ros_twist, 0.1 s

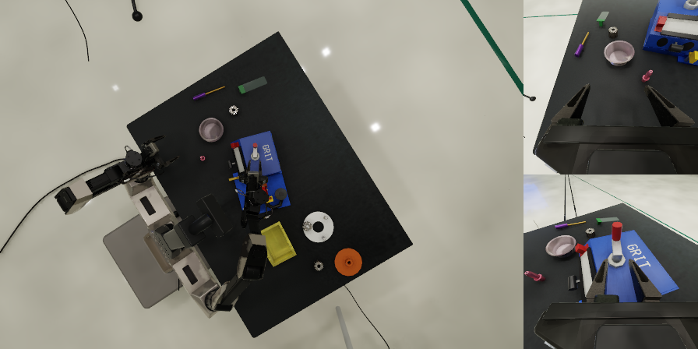R 416 91 145, 52 79 -32, 83 -55 0, 38. L 145 341 132, 88 5 -47, 3 -100 -5, 101. Camera 382 -31 1459, 3 5 -100, 85 -52 0

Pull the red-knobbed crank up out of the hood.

right_twist: {linear: {x: 0.055, y: 0.060, z: -0.007}, angular: {x: 0.05, y: -0.05, z: -0.02}}
right_gripper: {position: 0.038}
left_twist: {linear: {x: 0.000, y: 0.000, z: 0.000}, angular: {x: 0.00, y: 0.00, z: 0.00}}
left_gripper: {position: 0.101}
